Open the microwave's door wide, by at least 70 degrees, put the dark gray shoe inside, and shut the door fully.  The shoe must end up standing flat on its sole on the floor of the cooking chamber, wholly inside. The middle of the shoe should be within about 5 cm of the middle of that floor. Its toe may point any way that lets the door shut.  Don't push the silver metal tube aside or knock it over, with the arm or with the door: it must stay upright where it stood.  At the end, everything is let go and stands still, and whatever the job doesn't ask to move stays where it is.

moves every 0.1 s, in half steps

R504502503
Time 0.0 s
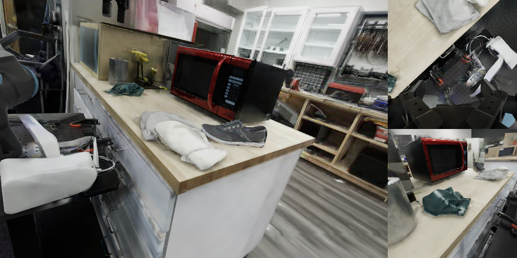C521 R437487411498600499494499400085

R519504510504496497500
R541510521509492493500
R569516535514486486500
R597524548520478481500
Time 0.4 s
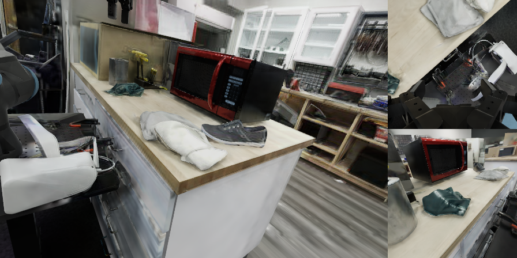C521 R441487413501600502497502400085

R623530559523472475500
R644536568526466470500
R661538574528462464500
R674538578529456460500
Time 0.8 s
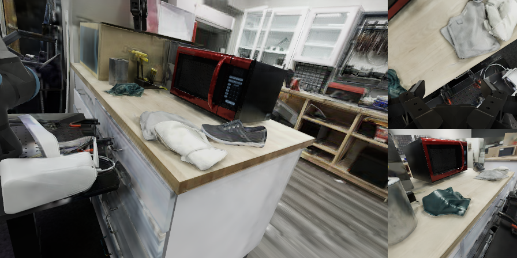C521 R458490421512598513511512401085

R678536580528454454500
R680534579528450450500
R673532576525448446500
R665530571523448443500
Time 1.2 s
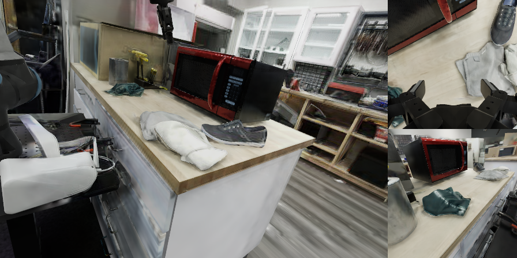C521 R479494431528592529534519408085

R654526565520448441500
R639522558517450441500
R622520553513452442500
R605516545509456444500
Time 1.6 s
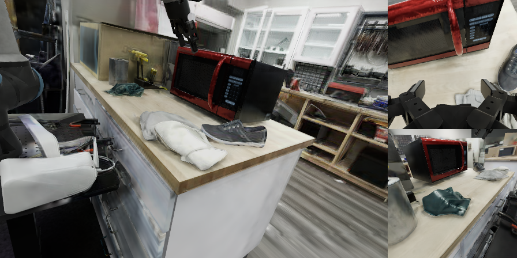C521 R497496438542580543557514419085

R586514537508462451500
R568512529504468457500
R551512522504474465500
R536512515503482473500
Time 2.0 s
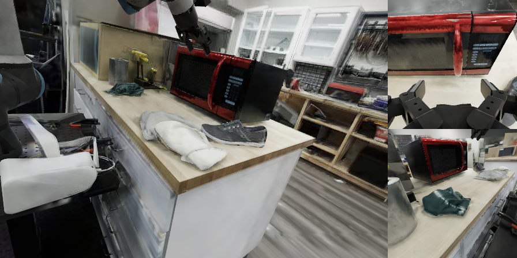C521 R506496442550570551569503428085

R521510509502488484500
R513510504501494492500
R506510501
R502510500
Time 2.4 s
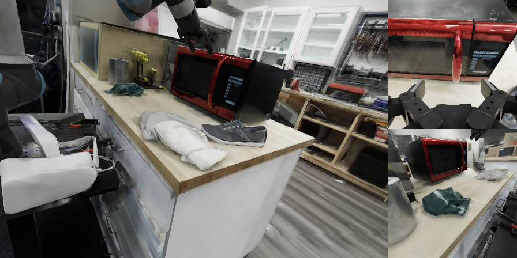C521 R508496443552567554572500431085

R500510498
R500510498
R500508498
R500506498
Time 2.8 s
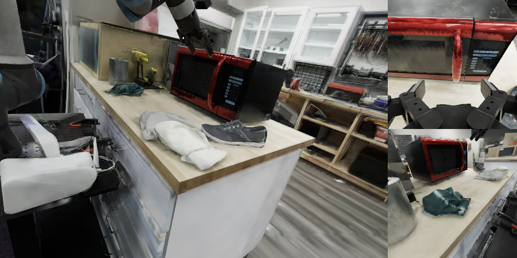C521 R508497443552567554572500431085

R500504500
hold
hold
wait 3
R507506505500486500500
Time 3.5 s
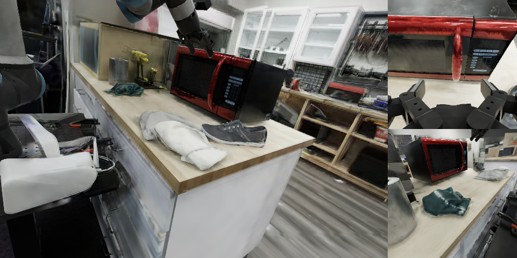C521 R508498443551567554572500431085

R513514510500472500500
R516516512500468500500
R522520513500460498500
R524522515500456498500
